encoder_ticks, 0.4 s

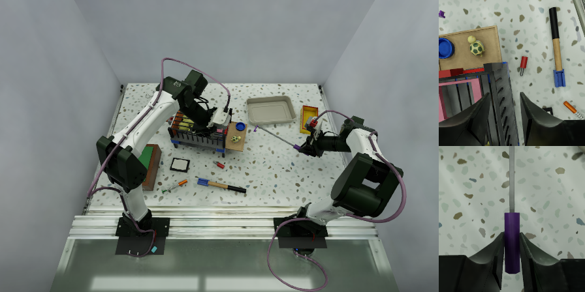R joints -28 90 62 -58 -52 -83, 295 -335 111, 40 66 -63, 84 -54 -2, 18. L joints -30 108 111 -77 41 76, 298 33 219, -16 -65 -74, -94 34 -10, 35. Camera -113 11 860, 49 0 -87, 0 -100 0
1728,3071,2749,1393,1457,1106,18,1701,3281,3305,1169,2509,2909,35

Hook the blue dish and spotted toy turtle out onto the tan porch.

1718,3070,2604,1619,1492,1198,0,1609,3249,3230,1213,2343,2866,34
